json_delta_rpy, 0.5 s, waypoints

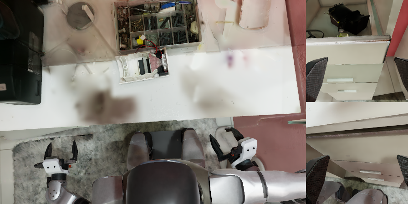R 109 -195 -12, 82 34 -46, 19 -92 -34, 81. L 106 375 -72, 92 7 -38, 3 -99 -10, 81. Camera 151 -6 703, 11 5 -99, -6 -100 -5

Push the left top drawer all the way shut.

{"done": true}
